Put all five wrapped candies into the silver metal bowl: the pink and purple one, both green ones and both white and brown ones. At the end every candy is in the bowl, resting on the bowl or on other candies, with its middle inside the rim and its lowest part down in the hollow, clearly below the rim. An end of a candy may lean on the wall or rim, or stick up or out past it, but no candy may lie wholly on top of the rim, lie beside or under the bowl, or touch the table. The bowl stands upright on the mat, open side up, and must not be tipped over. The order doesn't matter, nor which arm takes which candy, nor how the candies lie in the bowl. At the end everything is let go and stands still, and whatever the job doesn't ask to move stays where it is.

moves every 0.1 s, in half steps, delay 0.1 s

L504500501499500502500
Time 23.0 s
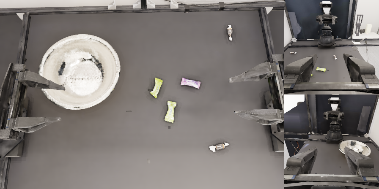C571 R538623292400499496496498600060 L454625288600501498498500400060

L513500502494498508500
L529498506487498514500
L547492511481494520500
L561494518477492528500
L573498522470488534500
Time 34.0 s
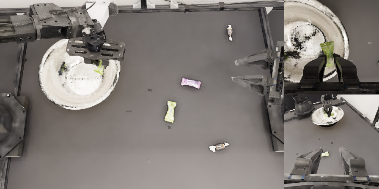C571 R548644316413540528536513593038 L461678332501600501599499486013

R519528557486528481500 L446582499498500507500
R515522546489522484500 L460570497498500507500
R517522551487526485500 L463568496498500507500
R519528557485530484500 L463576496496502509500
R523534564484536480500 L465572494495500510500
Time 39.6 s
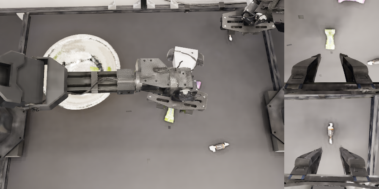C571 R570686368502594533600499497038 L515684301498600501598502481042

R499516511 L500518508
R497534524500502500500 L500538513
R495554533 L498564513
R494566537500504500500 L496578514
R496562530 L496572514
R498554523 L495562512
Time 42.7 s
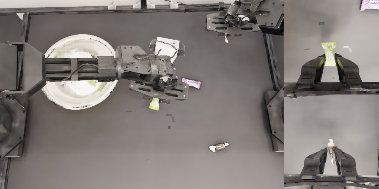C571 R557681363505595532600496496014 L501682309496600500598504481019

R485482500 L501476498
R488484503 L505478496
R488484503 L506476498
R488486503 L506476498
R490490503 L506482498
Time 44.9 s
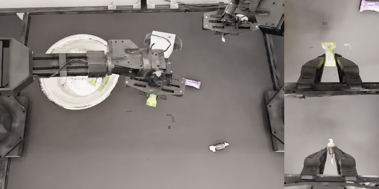C571 R555679363503594533600499496014 L499677309499600501598501480019

L420494534
L414496540499498502500
L439502528
L439506526499498502500
L426510526499500504500
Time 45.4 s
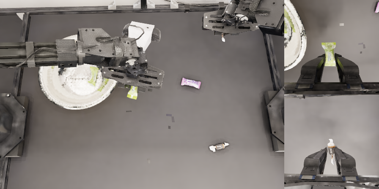C571 R555679363503594533600499496014 L486675314499600501597501477019

L413506531
L433506528
L432514530499500504500
L421522529
L411522532
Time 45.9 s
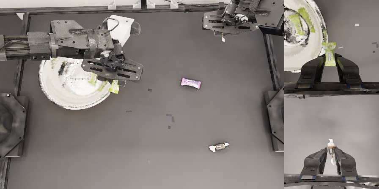C571 R555679363503594533600499496014 L471673318500600501597500475019

L431522526
L434530523499500504500
L426542524
L417548528
L434540523498498507500
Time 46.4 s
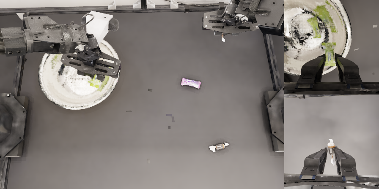C571 R555679363503594533600499496014 L457677324500600501596500473019

L441552519497498505500
L440566515497500505500
L440570517497500505500
L448574513495498506500
L453580510496498507500
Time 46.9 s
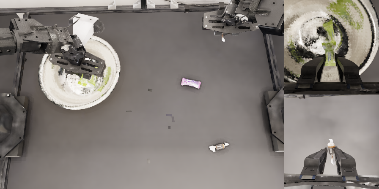C571 R555679363503594533600499496014 L448686328501600502596499471019

L462574507496498507500
L465568502496498507500
L472552498495496510524
L474540497495496510524
L478530496495496510516
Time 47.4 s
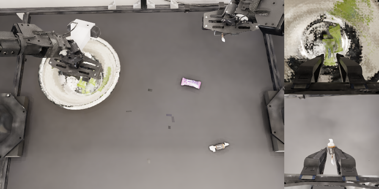C571 R555679363503594533600499496014 L446694329502600502596499470041

L477524494494496508500
L480508487494496508500
L483490478494496508500
L491458463496504507500
L500434450497512505500
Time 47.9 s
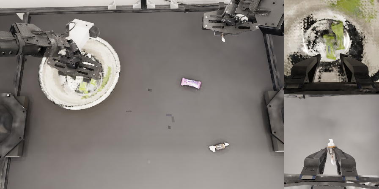C571 R555679363503594533600499496014 L445688326500600501595500469043

L512416440497518505500
L515412437497522505500
L518414432497524505500
L519416430497524505500
L518428432497520505500
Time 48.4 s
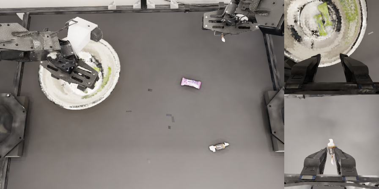C571 R555679363503594533600499496014 L449668313500600501589501454043

L517440437497518505500
L512470461499510504500
L506494484
L501508498
L499512502
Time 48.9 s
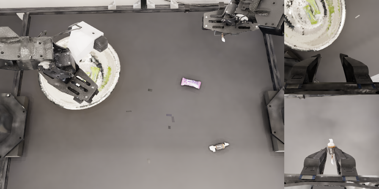C571 R555679363503594533600499496014 L451659305500600501584501446043

L499512504
L501510502
L500512500
L501508502
L501504502
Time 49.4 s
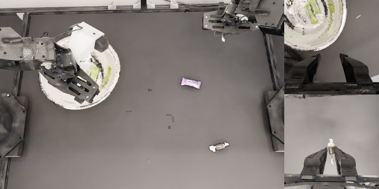C571 R555679363503594533600499496014 L451661305498600501585502447043

hold
hold
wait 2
L521506492501504496495
L542510486502510493495
L562516476504516491500
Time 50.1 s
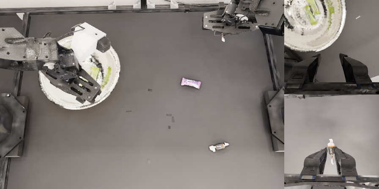C571 R555679363503594533600499496014 L454662305500600501584501446039

L573518466505520488500
L577518465505520488500
L553512474504514491500
R486498496501496502500 L553512476504514491500
R474500489501494504500 L563514473505518488500
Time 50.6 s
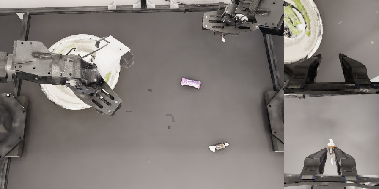C571 R555679363503594533600499496014 L468665300507600504578497437039

R463498486502490506500 L575516466505522488500
R468498489502492506500 L558510471504518491500
R456496484502488508500 L556512471504516491500
R439496478503484510500 L567512472505518488500
R425494472503480512500 L577514465506522486500
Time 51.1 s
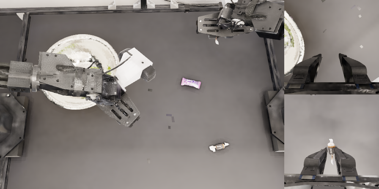C571 R547678359495594535600504504014 L482669295514599506570494429039

R443496477502484508500 L558508471505518488500
R441496477502484508500 L558508471505516488500
R433496476503482510500 L566510470505518488500
R418492470504478513500 L575512466506520486500
R439494476503482510500 L558506469505516488500
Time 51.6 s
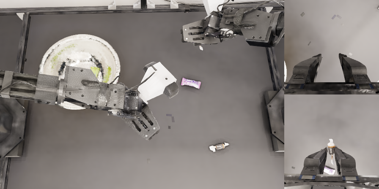C571 R532677353484592535598511517014 L496673290522597507560492420039

R439494478502482508500 L558506469505516488500
R433492476503482510500 L567508466505518488500
R420492469503478512500 L577510465506520486500
R438494474503482510500 L556502471505516488500
R439494476502482508500 L558502469505516488500
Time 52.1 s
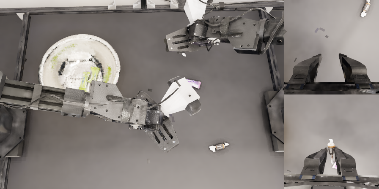C571 R519676348473590533594517530014 L509678285530595508551491414039

R431490476503482510500 L567506466507518488500
R420490467503478512500 L577508463508522485500
R438492474503482510500 L557500467505518488500
R439492476503484510500 L557502467505516488500
R432490474503482510500 L568504468506516486500
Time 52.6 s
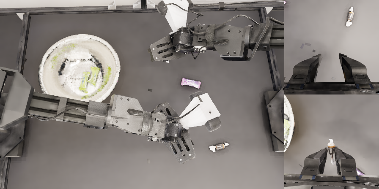C571 R505676342463588531588522542014 L523682281536593508540492409039

R418488470503478512500 L577508463508520483500
R438490474503482510500 L556502469506516486500
R438490474503484510500 L550500473505514488500
R430488473503482510500 L552504477507514488500
R420488467503480512500 L555508476507516488500
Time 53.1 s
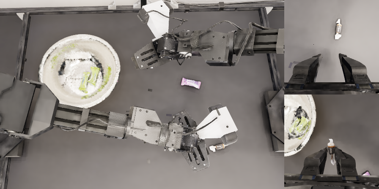C571 R491675337454585527580526554014 L535688277543590509531494405039

R440488474503484510500 L541500478505512488500
R439486476503484510500 L524488481502508491500
R430486474505482509500 L513476486502506493500
R420484467505480511500 L508476485500504494500
R438486472503484510500 L505476488500504494500
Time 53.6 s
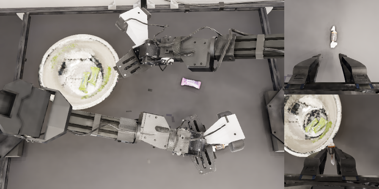C571 R475674330446581521570529566014 L540691276546588509527496404039

R438486474503486510500 L504478486
R429488477505484509500 L503478489
R419486472505480509500 L501478489
R438486474502486506500 L502480491
R441500484503488503500 L501480496
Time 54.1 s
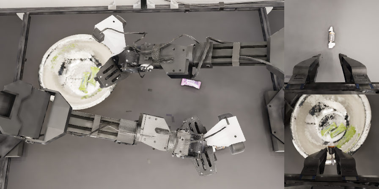C571 R463674325441579517561530573014 L540691275547588508525496403039

R435512490505484503500 L500482500
R426524488507480502500 L501488502
R448512492505488503500 L501494502
R453518497505488503500
R449530502507484502500
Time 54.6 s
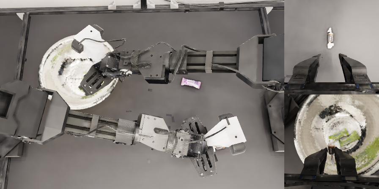C571 R451681323440579513553527580014 L540688274548587508525495403039

R450534506507486502500
R451532510505488503500
R451530512506490505500
R460522512504494505500
R468510511
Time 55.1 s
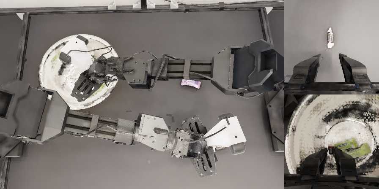C571 R441695324440579510545523586014 L540688274548587508525495403039

R479494512501500504531
R488486508499500504531
R492478509502500506519
R495478510
R504468507
